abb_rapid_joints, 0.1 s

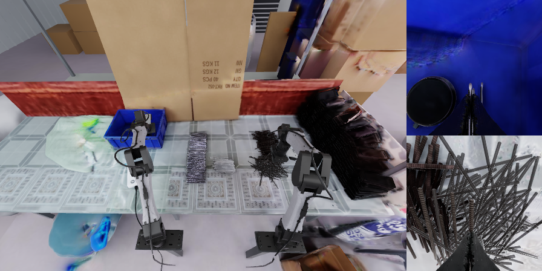R joints -9 118 94 -66 0 80, 388 -334 61, 1 0 -100, -100 -1 -1, 2. L joints 17 151 139 -37 7 6, 640 447 61, 65 7 -75, 13 -99 2, 6. Camera -113 57 877, 65 2 -76, 2 -100 -2
T_ROB_R: MoveAbsJ [-9.1,117.6,94.3,-65.9,-0.2,79.9], vmax, fine, tool0;
T_ROB_R: g_MoveTo 2.4;
T_ROB_L: MoveAbsJ [16.7,151.4,138.8,-36.5,6.9,6.0], vmax, fine, tool0;
T_ROB_L: g_MoveTo 5.9;

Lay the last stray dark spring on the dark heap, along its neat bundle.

T_ROB_R: MoveAbsJ [-8.2,118.2,93.0,-65.1,-0.1,81.3], vmax, fine, tool0;
T_ROB_R: g_MoveTo 0.0;
T_ROB_L: MoveAbsJ [17.1,153.7,142.7,-36.7,6.1,6.0], vmax, fine, tool0;
T_ROB_L: g_MoveTo 0.0;
